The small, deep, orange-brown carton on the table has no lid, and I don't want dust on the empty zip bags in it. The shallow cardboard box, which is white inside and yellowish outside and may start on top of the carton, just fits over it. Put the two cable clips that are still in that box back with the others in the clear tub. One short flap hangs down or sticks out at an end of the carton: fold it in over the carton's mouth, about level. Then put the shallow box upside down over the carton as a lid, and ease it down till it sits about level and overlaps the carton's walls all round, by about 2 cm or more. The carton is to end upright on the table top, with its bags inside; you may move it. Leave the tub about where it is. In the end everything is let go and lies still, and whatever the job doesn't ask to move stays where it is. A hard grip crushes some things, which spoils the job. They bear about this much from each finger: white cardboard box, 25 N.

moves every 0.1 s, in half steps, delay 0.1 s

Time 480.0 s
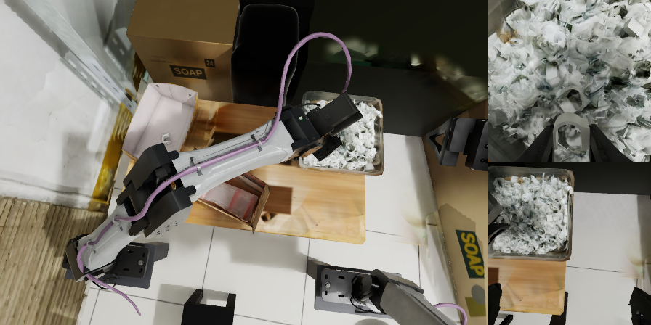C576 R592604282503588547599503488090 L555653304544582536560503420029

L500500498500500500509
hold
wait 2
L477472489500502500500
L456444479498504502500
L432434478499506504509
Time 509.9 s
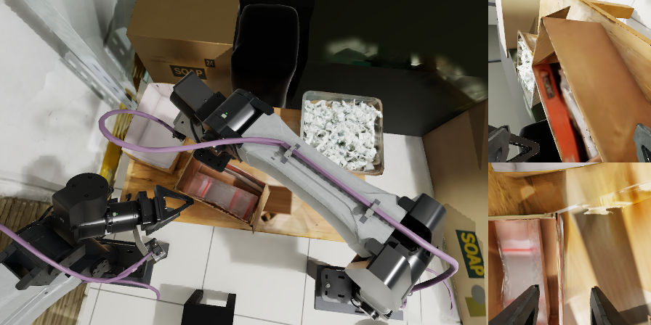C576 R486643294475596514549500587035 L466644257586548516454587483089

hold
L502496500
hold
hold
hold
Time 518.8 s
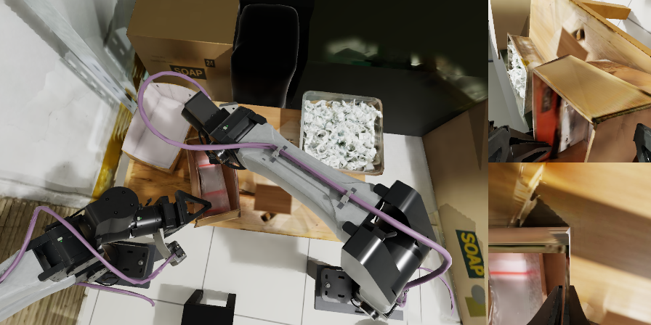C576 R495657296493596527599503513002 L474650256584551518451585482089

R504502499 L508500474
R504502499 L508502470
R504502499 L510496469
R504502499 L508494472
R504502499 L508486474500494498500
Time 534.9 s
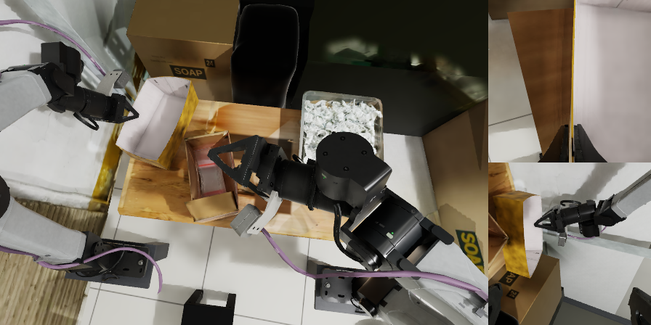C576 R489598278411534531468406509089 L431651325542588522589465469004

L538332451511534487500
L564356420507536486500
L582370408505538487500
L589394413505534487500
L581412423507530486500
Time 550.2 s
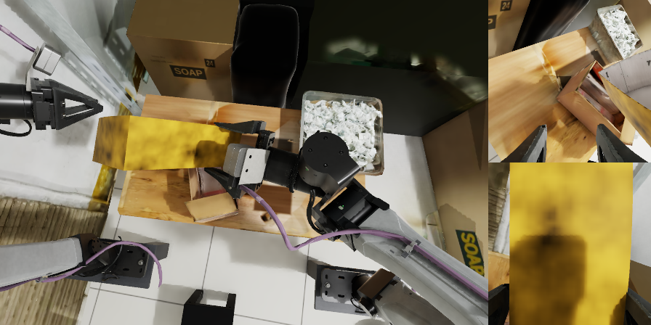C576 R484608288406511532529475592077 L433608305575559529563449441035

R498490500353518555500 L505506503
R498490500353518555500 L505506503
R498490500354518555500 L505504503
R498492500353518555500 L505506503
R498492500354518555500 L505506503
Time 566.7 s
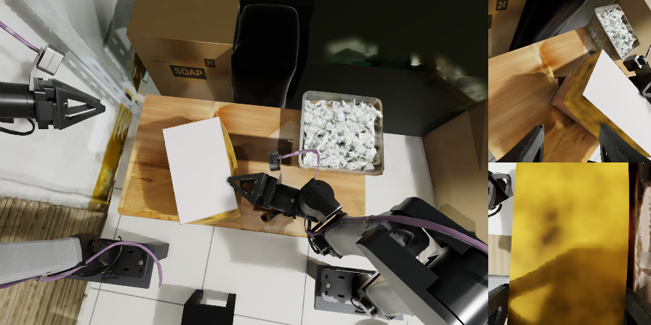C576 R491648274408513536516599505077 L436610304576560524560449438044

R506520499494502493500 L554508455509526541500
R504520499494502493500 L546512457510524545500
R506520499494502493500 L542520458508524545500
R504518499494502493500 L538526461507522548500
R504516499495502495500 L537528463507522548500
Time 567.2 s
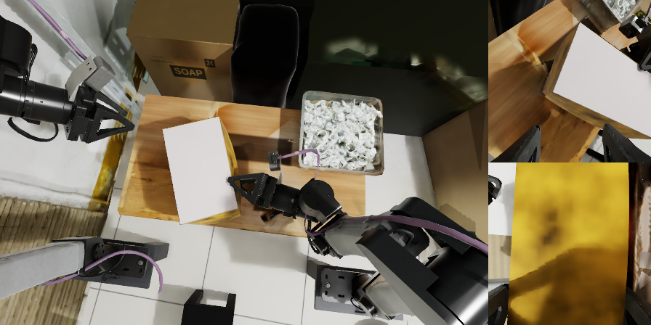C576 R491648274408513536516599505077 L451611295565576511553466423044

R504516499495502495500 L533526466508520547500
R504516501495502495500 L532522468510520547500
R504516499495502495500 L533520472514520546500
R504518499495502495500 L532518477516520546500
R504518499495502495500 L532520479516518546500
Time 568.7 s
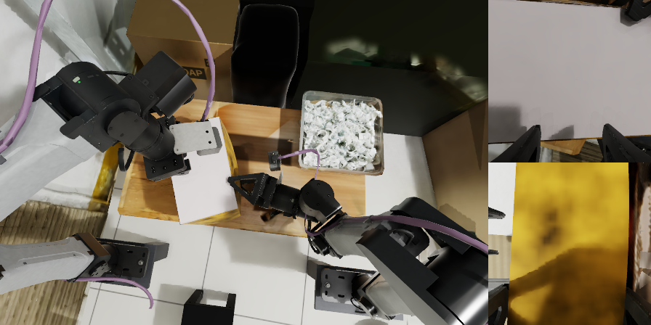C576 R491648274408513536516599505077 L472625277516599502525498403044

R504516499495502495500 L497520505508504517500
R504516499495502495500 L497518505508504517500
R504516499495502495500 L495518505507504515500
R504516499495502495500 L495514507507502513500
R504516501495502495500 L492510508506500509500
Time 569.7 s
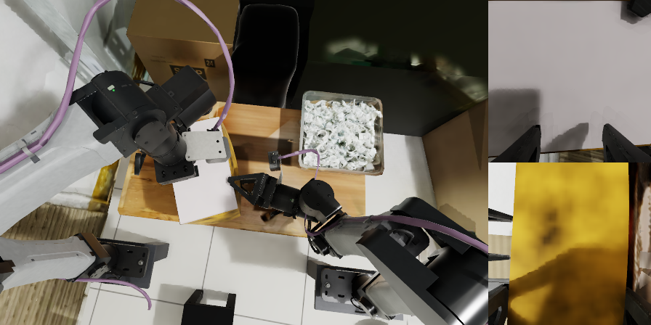C576 R491648274408513536516599505077 L473629276508600503521501402044

R504514499495502495500 L493504506505500505500
R504514499495502495500 L493504506505500505500
R504514499495502495500 L493504506505498505500
R504514499495502495500 L493504506505498505500
R504514499495502495500 L493504506505498505500
R504514499495502495500 L493504506505500505500
R504514499495502495500 L493504506505500505500
R504514501495502495500 L493504506505500505500
R504514499495502495500 L495504505
R504514499495502495500 L495504505
R504514499495502495500 L495504505
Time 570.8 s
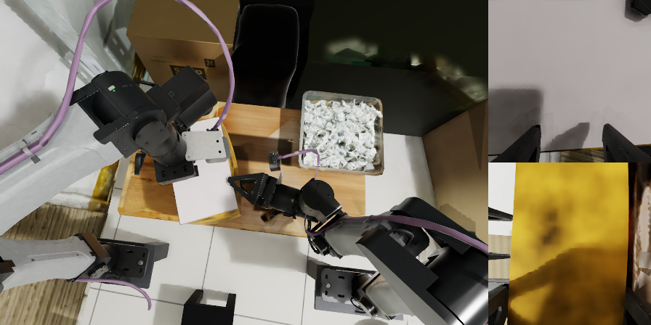C576 R491648274408513536516599505077 L472629277507600504521502402044

R504514501495502495500 L495504505
R504514499495502495500 L495504503
R504514499495502495500 L497504503
R504514499495502495500 L496504501
R504514499495502495500 L496504501
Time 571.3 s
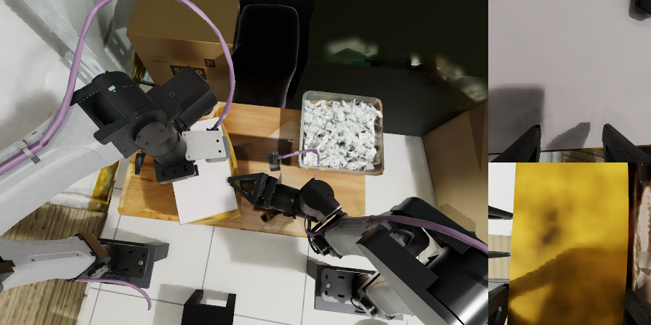C576 R491648274408513536516599505077 L472629277506600505521504402044

R504514499495502495500 L496504499
R504514501495502495500 L498504498
R504512501495502495500 L493510497
R504512499497502495500 L491516496
R504510499495502495500 L488522494
R504510499 L488522494
R504512501 L491514498
R504512501 L494508499
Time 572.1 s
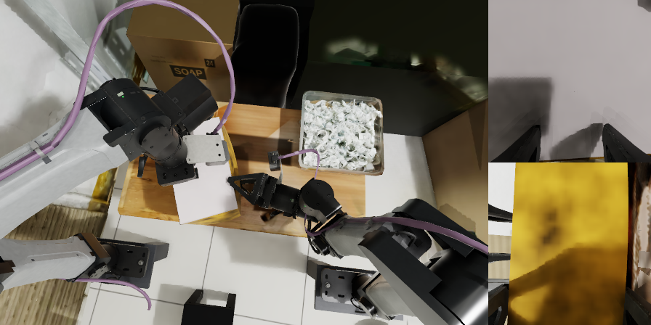C576 R491648274408514536517599504077 L471633276505600503521502402044

R504514499 L494506501
R504516499 L494510501
R504516499 L494514501
R504518499 L494516499
R504520499 L493520497
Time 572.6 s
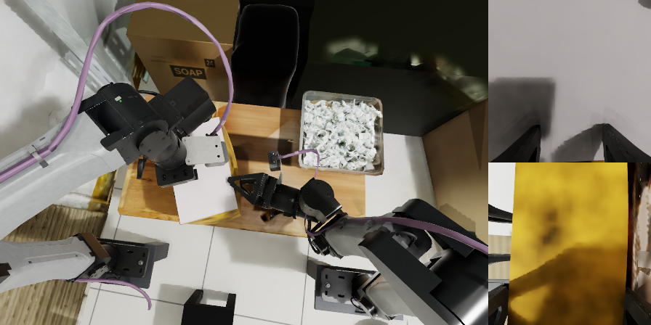C576 R491648274408514536517599504077 L471633276506600505521504402044

R504520499 L493522497
R504522499 L493526497
R504522499 L491528498
R504524499 L491532498
R506524499 L491534498
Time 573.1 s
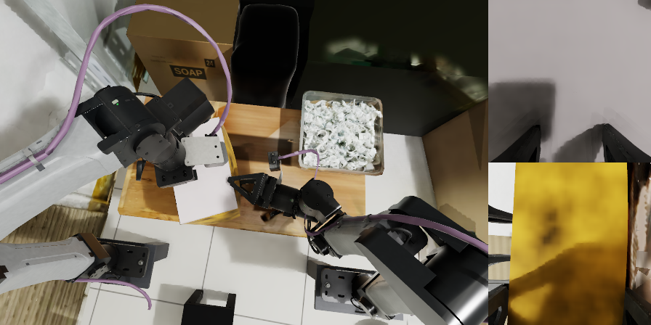C576 R490649274408513536516599504077 L471634276508599507521505402044

R506524499 L493538497495500505500
R506524499 L493540497495500505500
R506526499 L493542495495500505500
R506526499 L493546495495500505500
R506524499 L493544495493500508500
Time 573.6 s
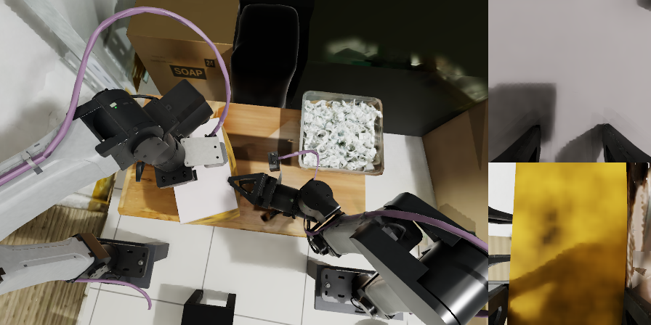C576 R490650274408513536516599504077 L471634277509599508521506402044

R506522499 L493544495492500508500
R505520497 L493542495492500508500
R505518497 L491542496492500508500
R506516499 L492542493492500508500
R506516499 L492542493492500508500
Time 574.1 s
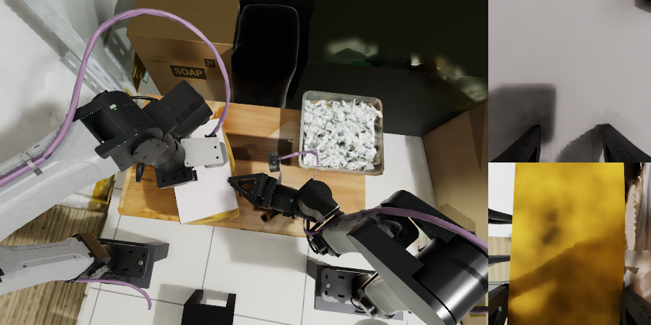C576 R491651274408514536516599503077 L471635277509599508521506402044

R505514497 L492540493492500508500
R503512497 L490540494492500508500
R503512497 L490540494492500508500
R503512497 L492540493492500508500
R503510497 L492540493492500508500
R503510497 L492538493492500508500
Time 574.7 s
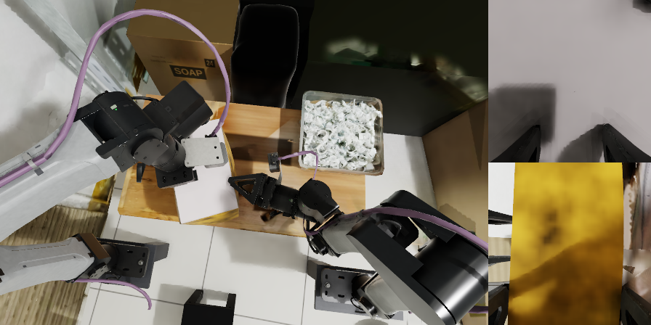C576 R491652274408516536517598502077 L471635277509599508521506402044

R503510497 L490538494492500508500
R503508497 L490538494492500508500
R504508499 L490538494492500508500
R503506497 L490538494492500508500
R503506497 L490538492492500508500
R503504497 L490536492492500508500
L490536492492500510500
R499500496500496502507 L484534491492500512500
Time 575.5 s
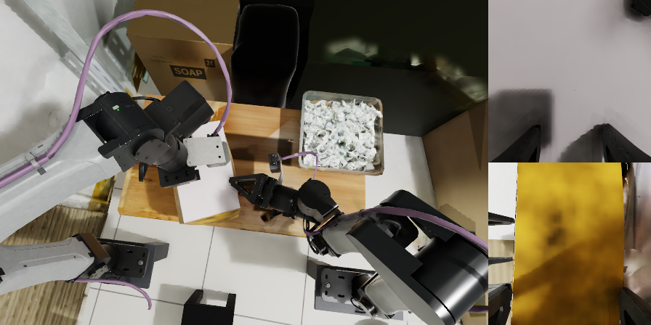C576 R491653274409518538520598502075 L473635277512599508521506402044

R499498496 L484534491492500512500
R499498496 L482534492492500512500
R499498494499496504507 L484534491492500512500
R498496492 L482534492492500512500
R498498492 L482534492492500512500
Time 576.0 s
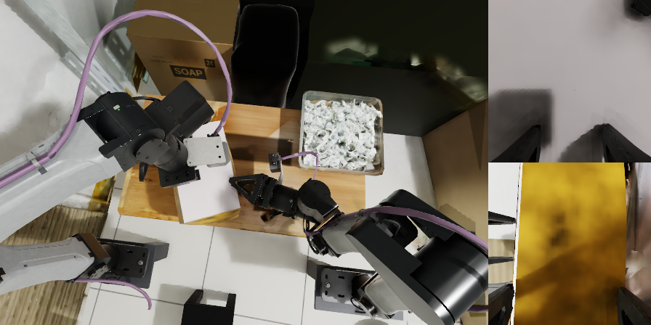C576 R491653274409517538520598503071 L473635277512599508521506402044

R499498494 L482534492492498512500
R499498494 L482532492492500512500
R499498494 L482532492492500512500
R499498494 L482532492492500512500
R499498494498496502519 L488504494492500512500
R499498494498496502519 L496474499492500512500
R499494494499496504510 L496472499492500512500
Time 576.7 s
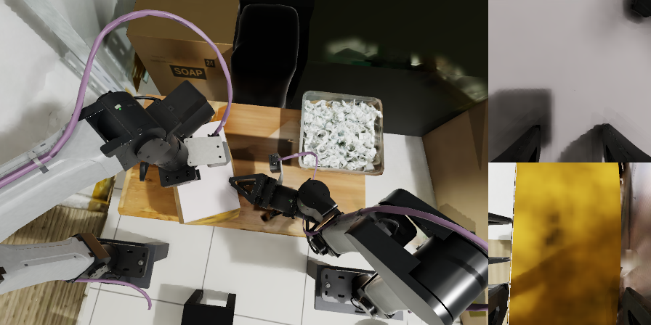C576 R492655274410520538522598500089 L473635277509599506521504402044

R497484495504496507500 L495468477495498507495
R497484495504496507500 L491474449495498507495
R512480491504496507500 L490480428496498509492
R530478489504496507500 L490480420497496507492
R543472482503494505500 L486484419499492506492
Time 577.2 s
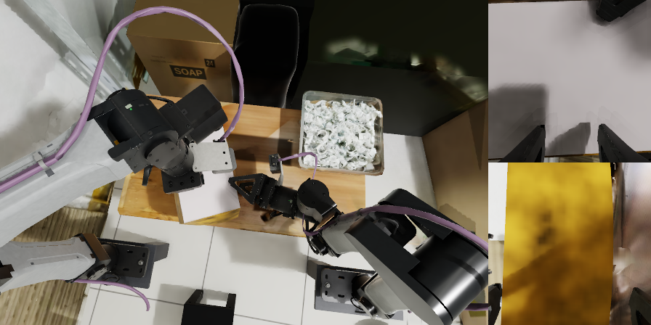C576 R494656274410521539522597500090 L475631268505600504518503402032

R551464480505494503500 L482490418498490509492
R546450477505490497500 L482498436498490509492
R537432482512488497500 L483504459499490506492
R526420488516488498500 L482508475499490506495
R514444489513488501500 L483506487501492504500
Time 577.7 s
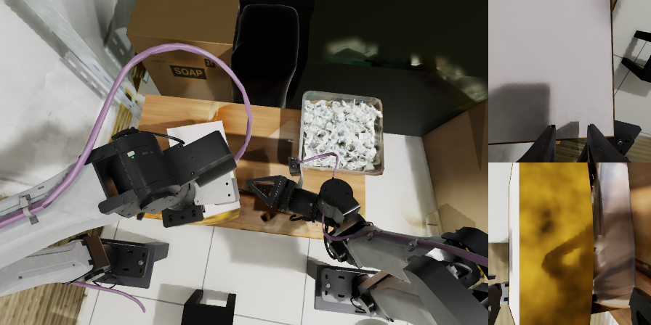C576 R504651272412527540529596500090 L475631258502600502520502402021

R511462487506488499500 L486500493502494502500
R508462492506490501500 L487498497
R508442498513492505500 L489496498
R501430506518492508500 L489496498
R500430508519492510500 L489498498
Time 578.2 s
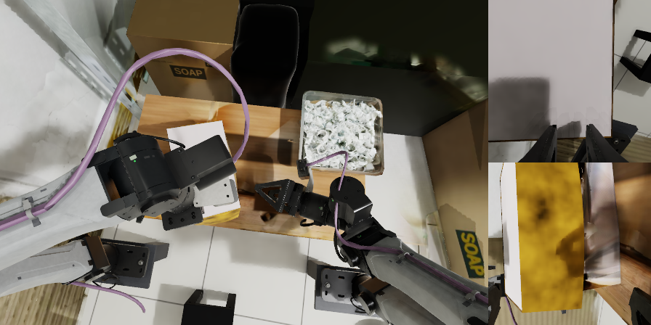C576 R509652268415537537538592496090 L474631257501600502522502403021

R500430510519492510500 L489498498
R500428510521492510500 L491496498
R496426511521492512500 L494498499
R490428512521492514500 L496498499
R489434513520492516500 L496498499
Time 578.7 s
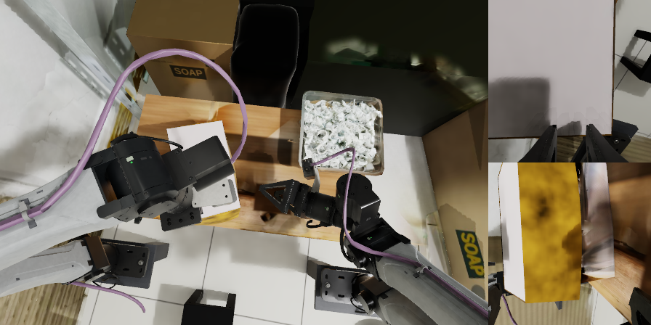C576 R512651268416540536542591496090 L474631257501600503523503403021

R487434515520492518500 L496498499
R485430518523494520500 L496498499
R484428518523494520500 L496498499
R484428518523494520500 L496498499
R484428520523494520500 L496498499
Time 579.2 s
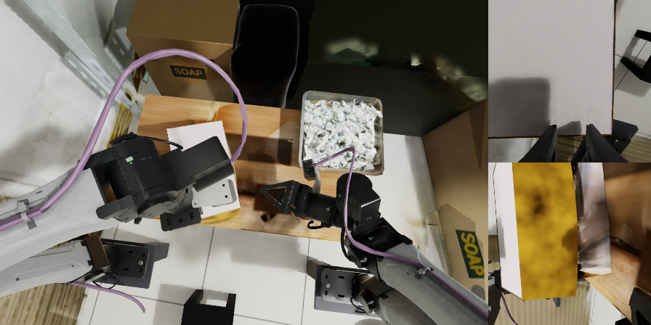C576 R513652267416542535543590495090 L474631257501600503523503403021

R482426520525494519500
R482426520525494521500
R482426520525494521500
R482426520525494521500
R482424520525494521500
R482424520525494521500
R482426520525494521500
R482426520525494521500
R482424520525494521500
R482424520525494521500
R482426520525494521500
R482424520525494521500
R482426520525494521500
R482426520525494521500
R482426520525494521500
R482424520525494521500
R482426520525494521500
R484428522525496519500
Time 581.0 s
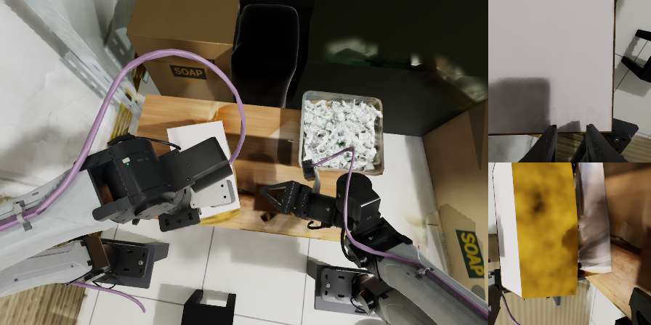C576 R512651267416541534543590496090 L473631257501600504523503403021

R486432521525496519500
R486432521522496518500
R486434521522496518500
R486434521522496518500
R488438519522498518500
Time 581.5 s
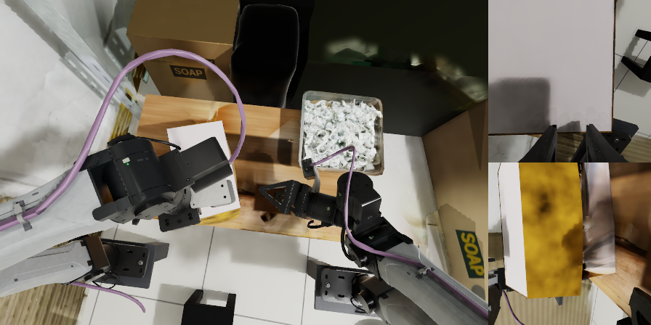C576 R512650267415540534542591497090 L473631257501600504523503403021

R488438519522498516500
R488440519522498516500
R488440519522498516500 L500508500
R488442519522498516500 L500516500
R488440519522498516500 L500522500
R488442519522498516500 L507520503
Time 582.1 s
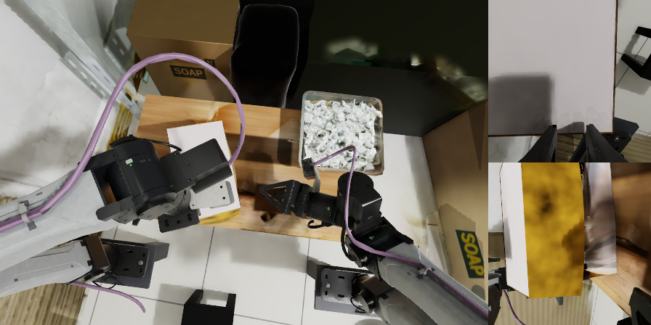C576 R512650267415540534541591497090 L472634256499600502523502403021

R488442519522498516500 L509518504
R488442519522498516500 L510514506503500495500
R488442519522498516500 L510520506
R488440519522498516500 L509524504
R487444517520498516500 L507530505
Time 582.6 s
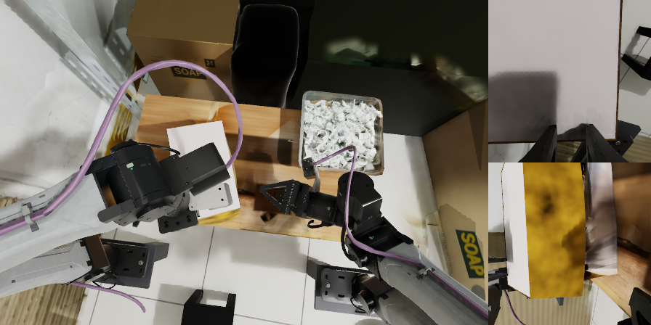C576 R512649268414538535540591499090 L472635256501600503523503403020

R491452516517498513500 L505536503
R493460514515498511500 L505540503
R492464512512498510500 L504546501
R492466512512498510500 L504552501497500505500
R492466512512498510500 L504556501495500507500
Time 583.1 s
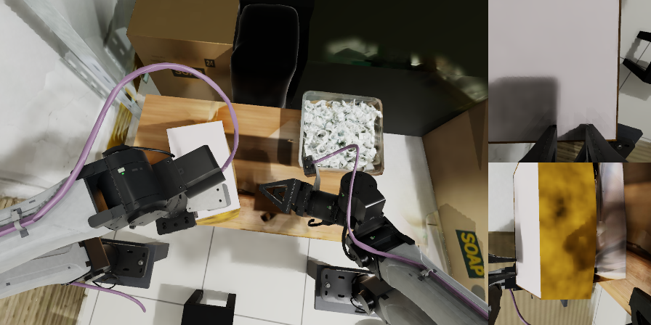C576 R511647268414536535539592501090 L471635256504600505523504403020

R494468512512500510500 L500500500500500500500
R494468512512500510500 L500500500
R494468512512500510500
R494470512512500508500 L502504502
R494470512512500508500 L502504502
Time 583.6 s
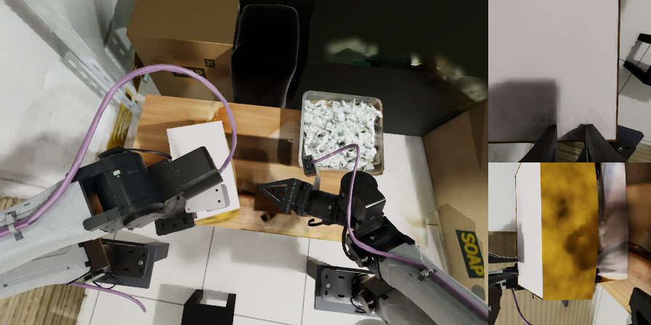C576 R511646268413535535538592501090 L471635256505600506523505403020

R494470512512500508500 L504504501
R494470512512500508500 L500504500
R494470512512500508500 L498504500
R494470512512500508500 L496506499
R496472511512500508500 L492506500
R495478507510500506500 L489508498
R499486504505498503500 L489508498
R498492502 L491508496
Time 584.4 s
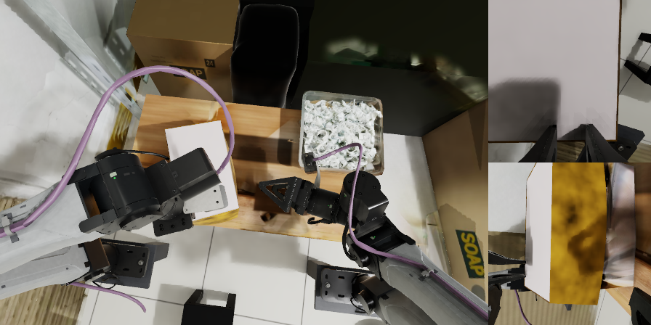C576 R510643270413531537536593505090 L470635256505600507523505403020

R500494500 L491508498
L494508499
L496508499
L498508498
L498508500
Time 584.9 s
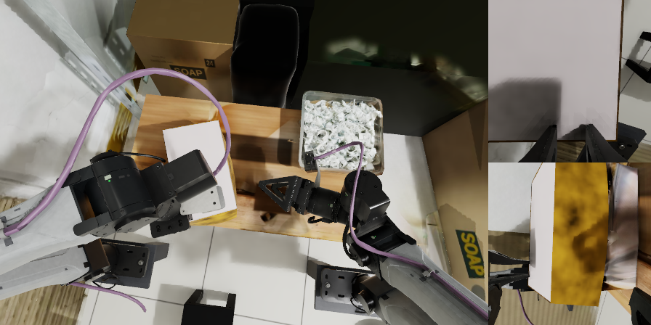C576 R510642270412530537535594506090 L469635255505600507523506403020

L498508500
L498508500
L498508500
L498508500
L498508500
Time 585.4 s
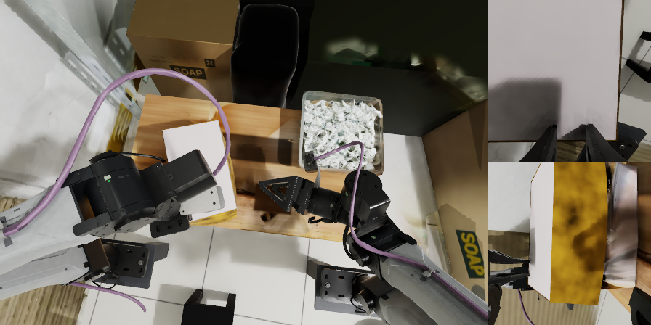C576 R510643270412531536535594506090 L469635255505600507523506403020

L500508500
L500508500
L500508500
R480510511496498511500 L504506501
R460518521494496520500 L509506502
R445526529490496529500 L513506503
R439516528493494534500 L517504504
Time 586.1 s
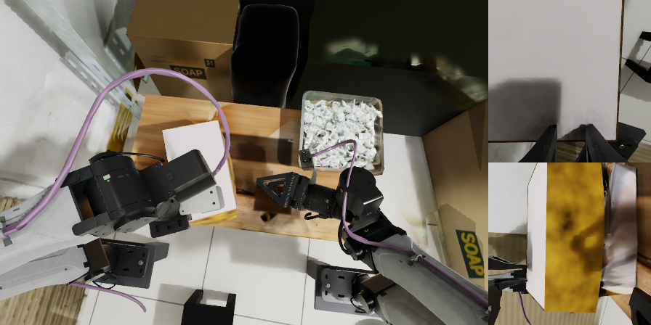C576 R507650272411531534532595498090 L469635255505600507523506403020

R451480521505496532500 L517504504
R456468522511496532500 L519504504
R461468519513498530500 L517504504
R466488512505496523500 L518504506
R474498502503498516500 L515504505
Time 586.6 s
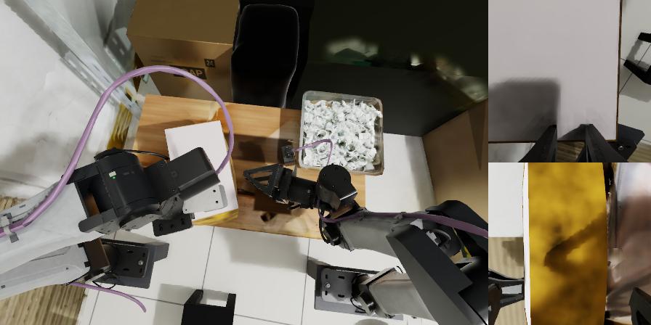C576 R499652276407519532519598497090 L471635256505600506523505403020

R480496500505498511500 L513504505
R482502500504500507500 L511504504
R487506499 L511504504
R489510498 L511504504
R491514498 L511504504
